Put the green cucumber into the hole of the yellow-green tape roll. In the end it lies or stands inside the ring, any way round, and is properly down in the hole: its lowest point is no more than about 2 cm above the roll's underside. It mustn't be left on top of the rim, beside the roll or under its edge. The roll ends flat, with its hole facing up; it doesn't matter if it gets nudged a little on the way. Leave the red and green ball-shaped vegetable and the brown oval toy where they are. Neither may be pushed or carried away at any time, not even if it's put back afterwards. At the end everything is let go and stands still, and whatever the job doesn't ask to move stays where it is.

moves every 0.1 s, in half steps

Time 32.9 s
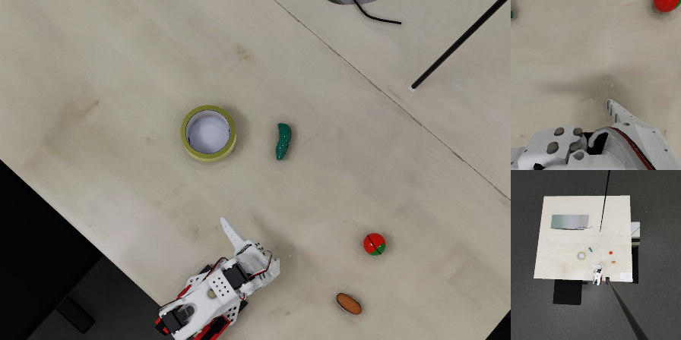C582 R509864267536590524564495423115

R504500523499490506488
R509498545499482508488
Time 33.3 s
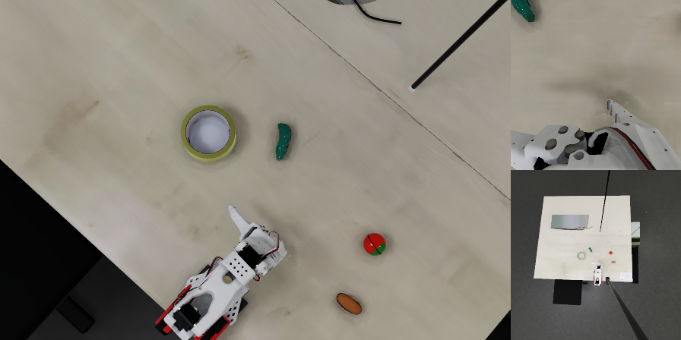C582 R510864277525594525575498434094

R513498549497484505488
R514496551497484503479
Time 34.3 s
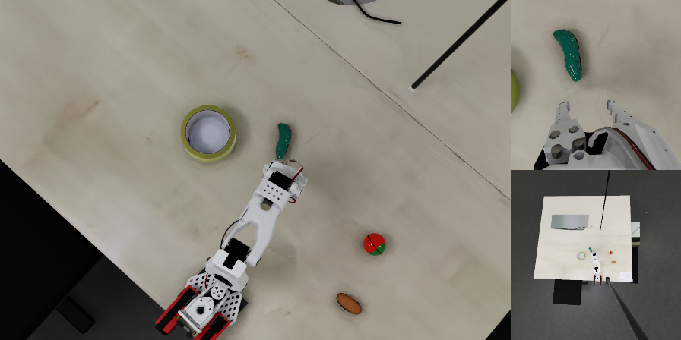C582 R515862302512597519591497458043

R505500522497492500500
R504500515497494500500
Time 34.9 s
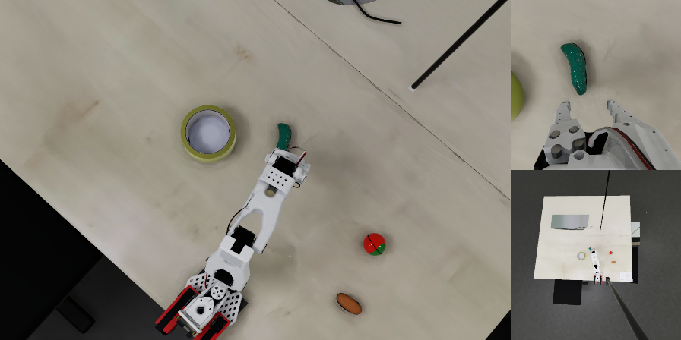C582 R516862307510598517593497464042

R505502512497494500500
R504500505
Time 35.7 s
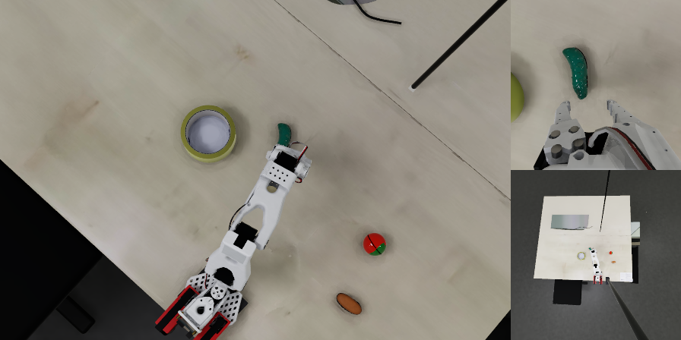C582 R516862308509598517594497466042

hold
R498508520
R495516538500500503500
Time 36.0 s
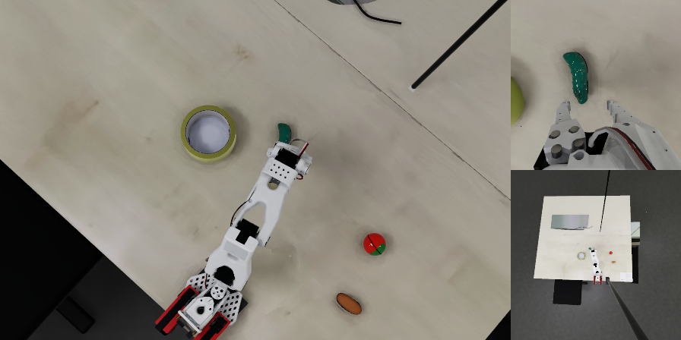C582 R517863310509598517594497467042

R494522539
R497522531
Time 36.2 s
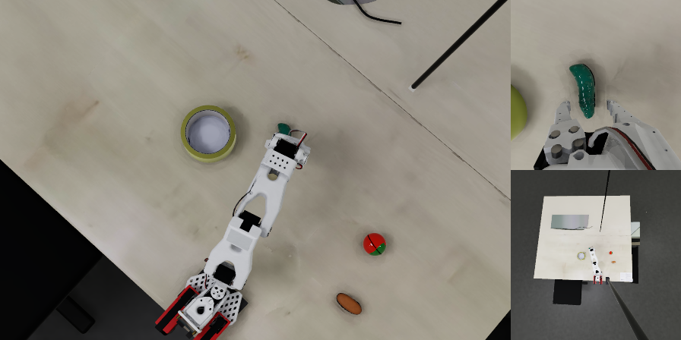C582 R516866315508598516595498468042

R498514520
R499512514
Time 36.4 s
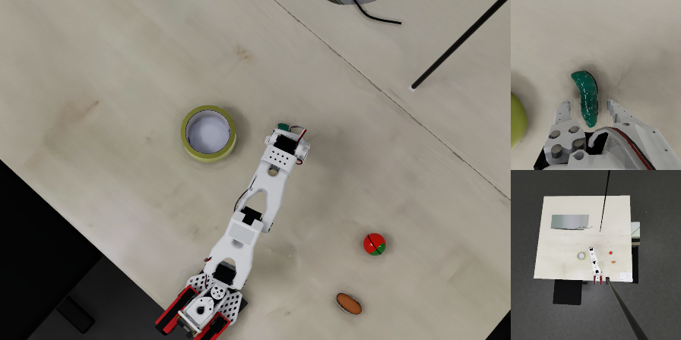C582 R516867316508598516595498468042

R499516511
R499516508
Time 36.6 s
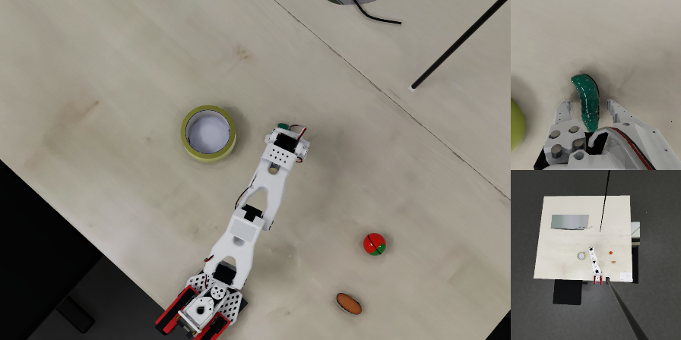C582 R516869317508598516595498468042

R499514508
R498512507
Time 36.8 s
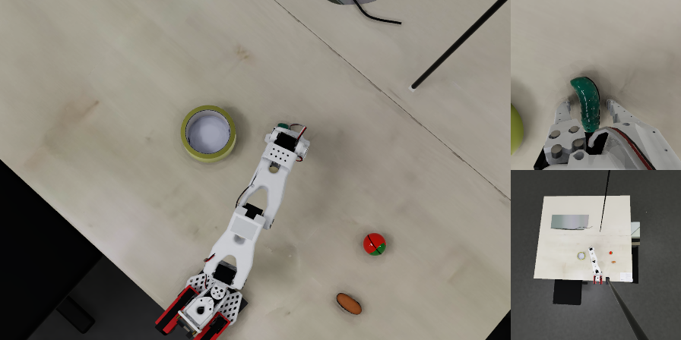C582 R516870318507598516595498468042

R499510506
R494508505500502500483
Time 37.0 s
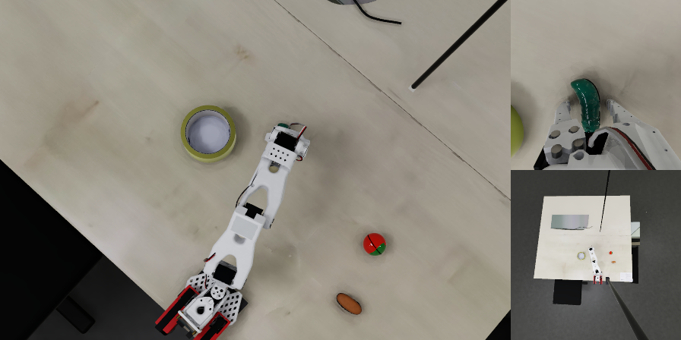C582 R516870318508598517595498468039

R488508505501502502483
R488508502498500501489
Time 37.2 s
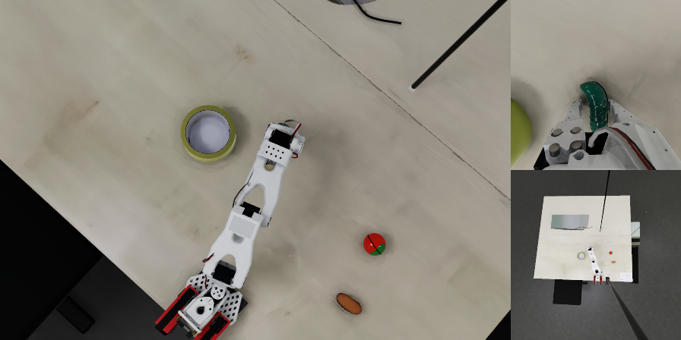C582 R514870320508598518595498469027

R497508497497502503472
R499508496497504503474
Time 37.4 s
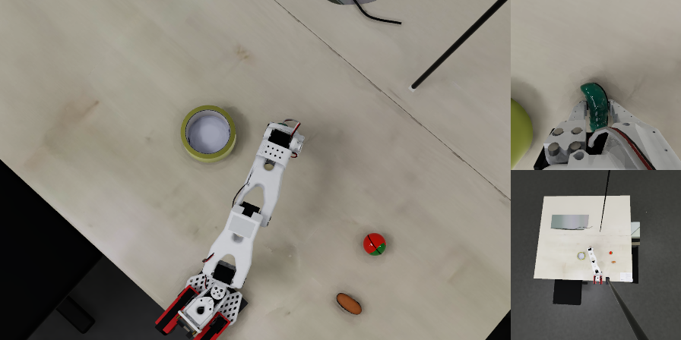C582 R514870320508598519595498469021

R499508496498504501480
R499508496498502501480
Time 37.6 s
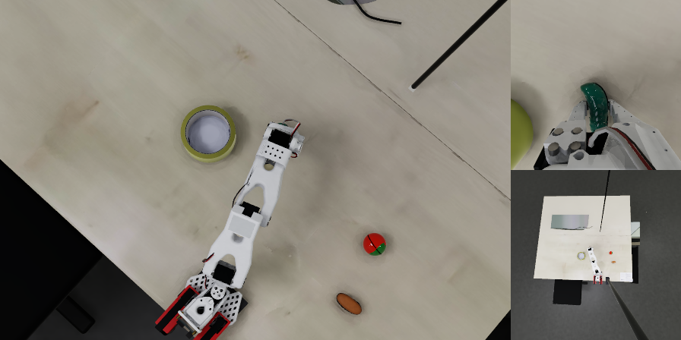C582 R514870320508598519595498469021

R501508494497502503480
R501508494
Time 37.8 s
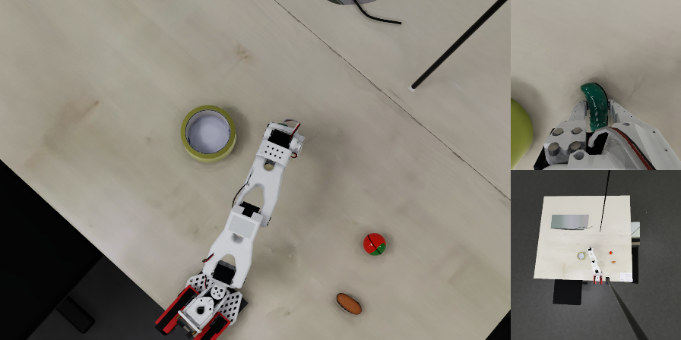C582 R513870320508598519595498469021

R499508496
R500506497
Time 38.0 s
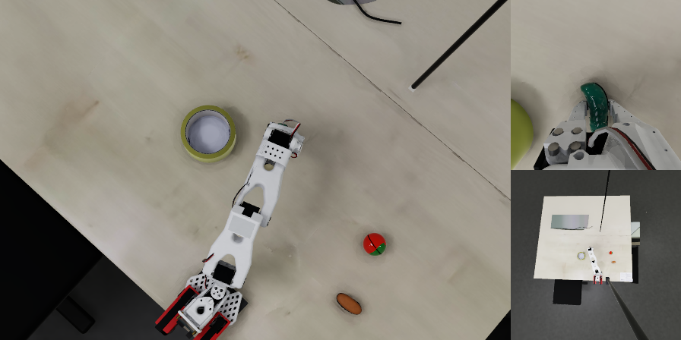C582 R513870320508598518595498469021

R500504497
R499504498
R499504498
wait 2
R493486501
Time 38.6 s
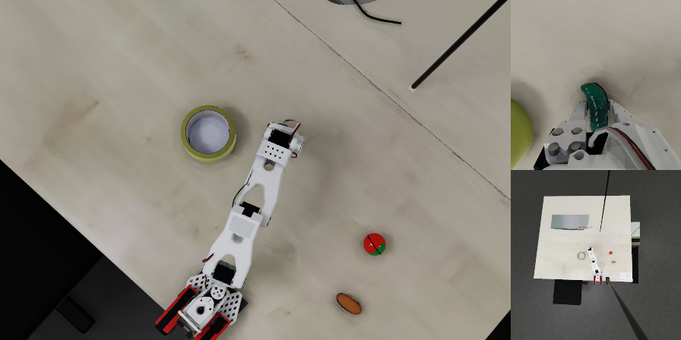C582 R513870320508598518595498468021

R486470499
R471446503500488500490
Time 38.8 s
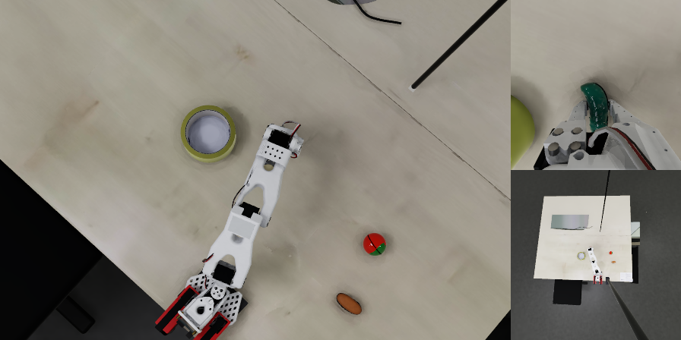C582 R513870318506599515594499467021

R459424510503476497490
R440422519509468495490
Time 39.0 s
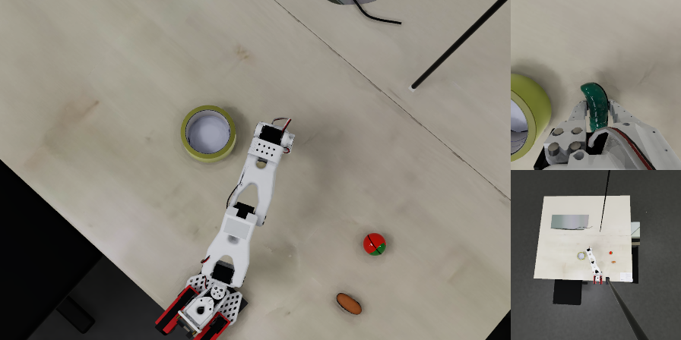C582 R507863318504599512597499475021

R430430519512464495490
R425454516509466498490
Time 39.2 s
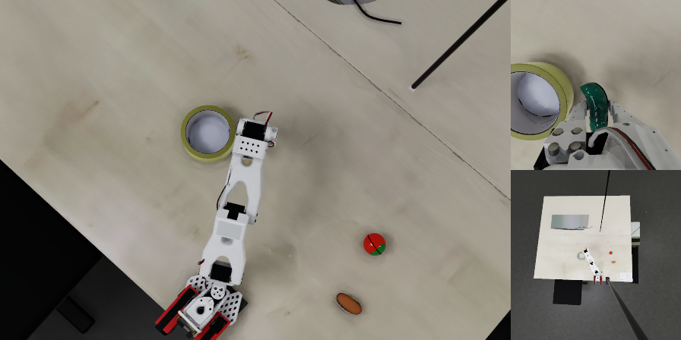C582 R499859319502599512599499487021

R435470515510474499490
R446476511507480499490
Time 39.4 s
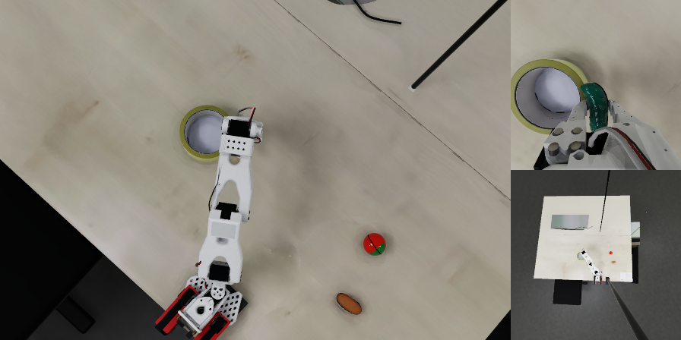C582 R493858320501599513600499496021

R454478510507482499490
R461480512510484499490
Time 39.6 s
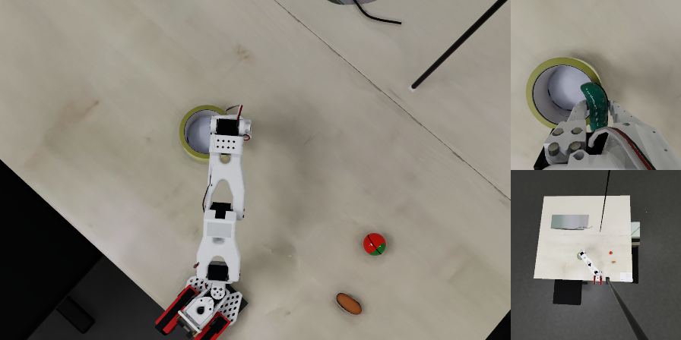C582 R488857320501599514600499502021

R468484508510488499490
R472484507510490499490
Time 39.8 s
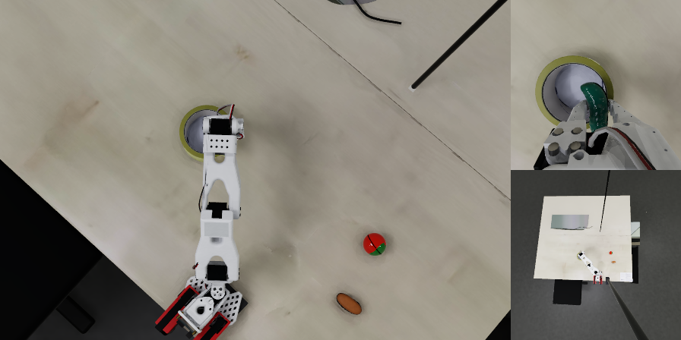C582 R486858320500599512600499506021

R481484508508492501490
R485480513513494500490
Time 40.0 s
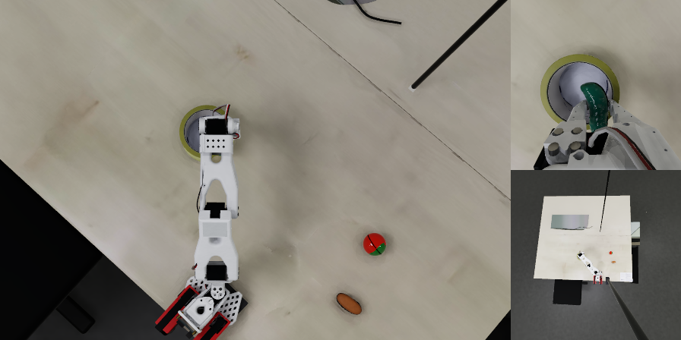C582 R484858320500599512600499508021

R483480511511494501490
R481482511511492501490
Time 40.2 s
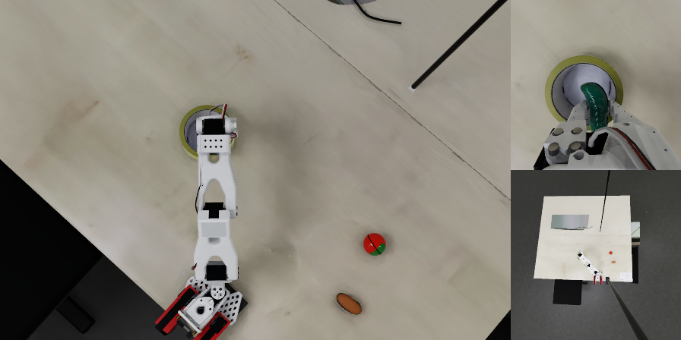C582 R483858320499599513600499510021

R481484511511492501490
R481484511511494501490
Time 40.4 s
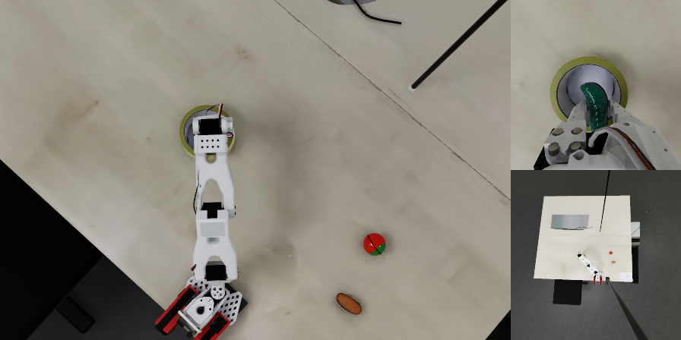C582 R481858320499599514599499512021

R486482512511496501490
R492484509510496499490
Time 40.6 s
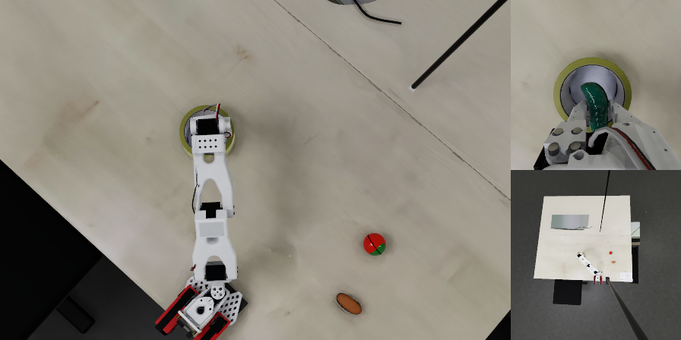C582 R481858320499599514599499512021

R496484508510498499490
R495482509510498499490
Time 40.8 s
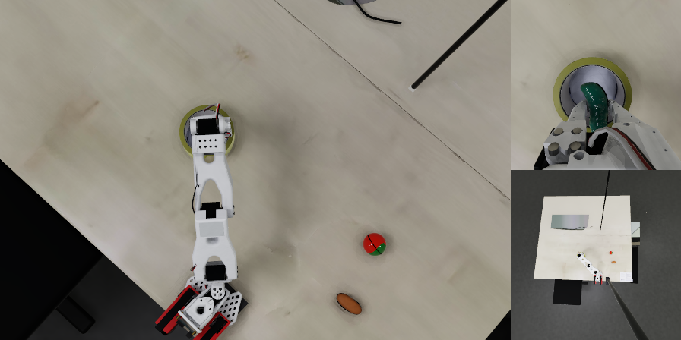C582 R481858320499599514599499512021

R495482509510498499490
R495480509510498499490
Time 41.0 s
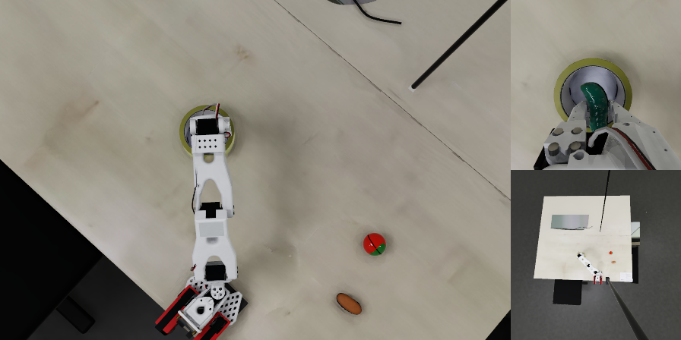C582 R480858321499599515599499513021

R498486507507498499490
R498490504
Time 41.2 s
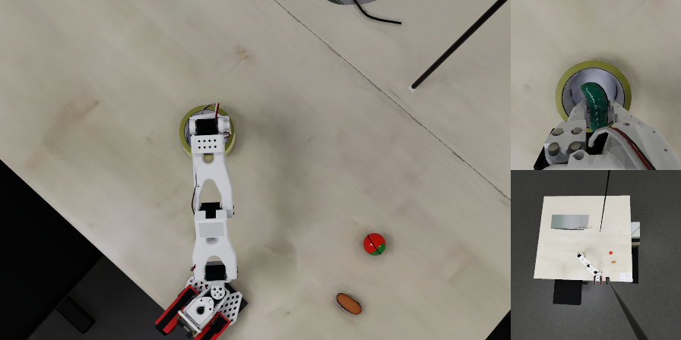C582 R480857321499599517599499513021

R498494501
hold
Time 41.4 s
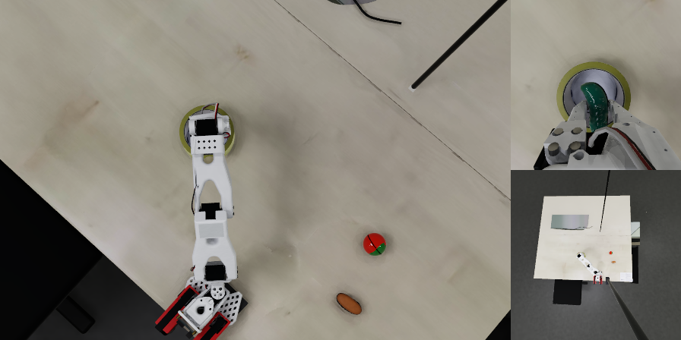C582 R480856321499598518599499513021

hold
hold
R500514500497500500490
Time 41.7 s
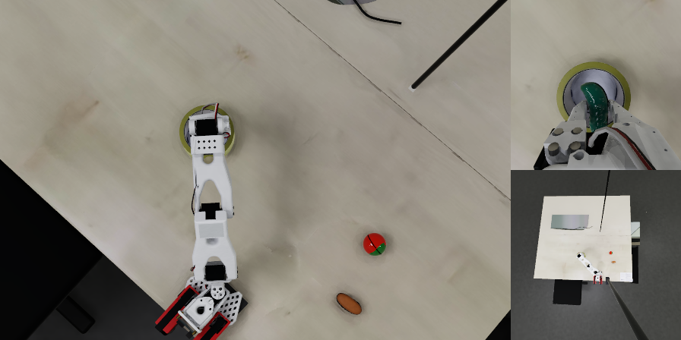C582 R480856321499598518599499513021

R500530500
R500538500496500501490
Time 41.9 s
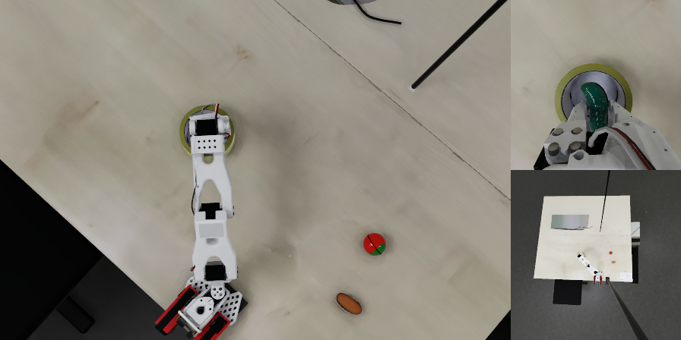C582 R480859322499598518599499513021

R500538497494500499490
R500528497
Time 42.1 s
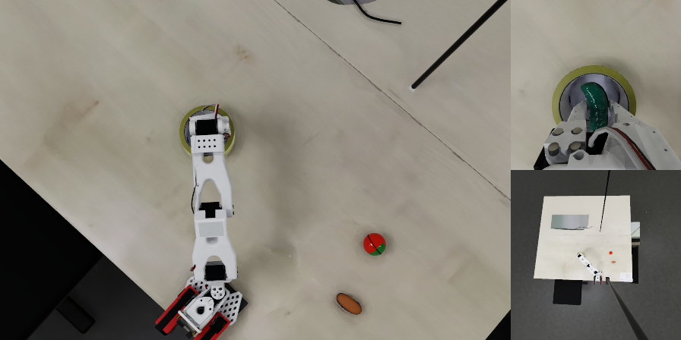C582 R480862322498598518599499513021

R501526494494500499490
R502524496
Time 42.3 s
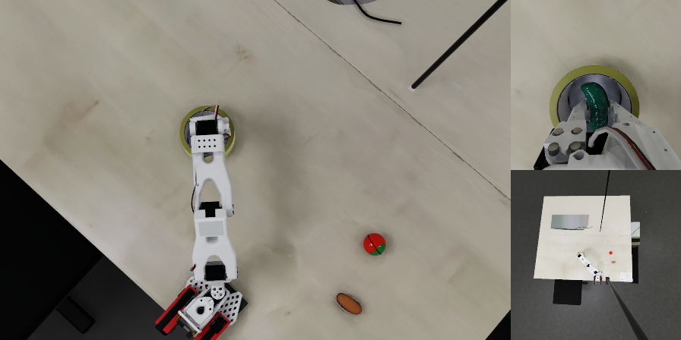C582 R480864322499599517599499513021

R500522497494500499490
R500520497
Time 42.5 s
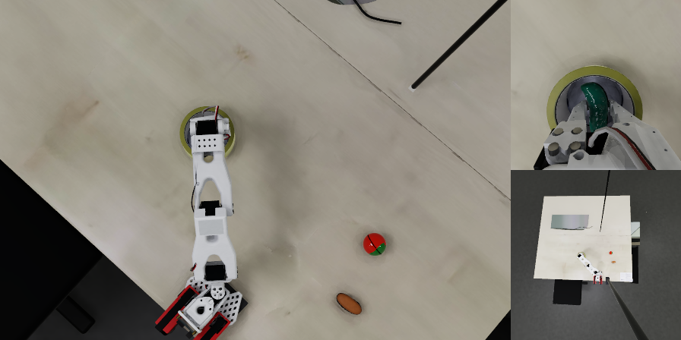C582 R480865322499599516599499513021

R502520496
R500518497
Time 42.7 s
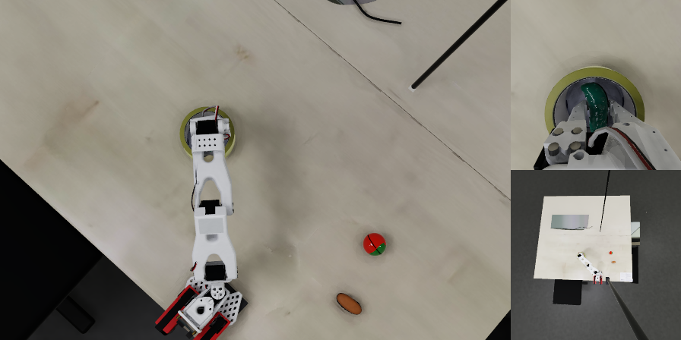C582 R480867322499599516599499513021

R500518497497502500490
R502512496
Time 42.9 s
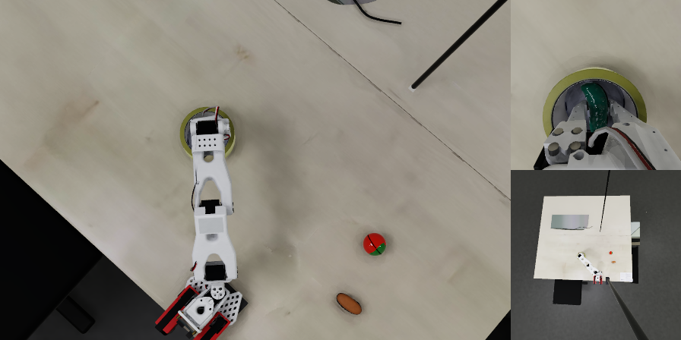C582 R480868322499599516599499513021

R502508496
R502506496
R502508496
R502508496
R502506496
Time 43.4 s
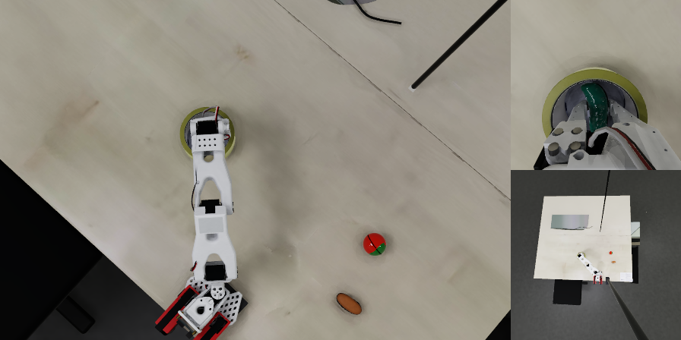C582 R480868322499599515599499513021

R500504497
R502504499
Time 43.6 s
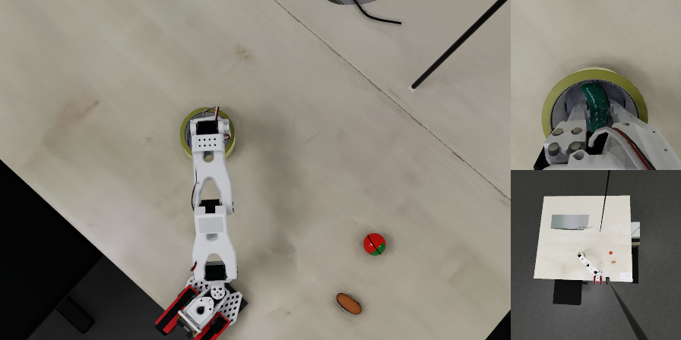C582 R480869322499599515599499513021

hold
hold
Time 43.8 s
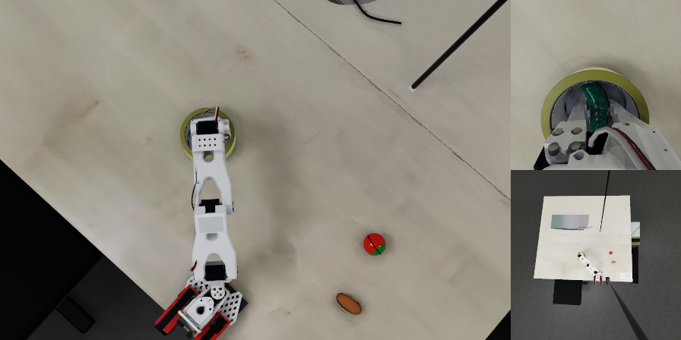C582 R480869322499599514599499513021

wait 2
R500500500500498500514
R499500498500498500510
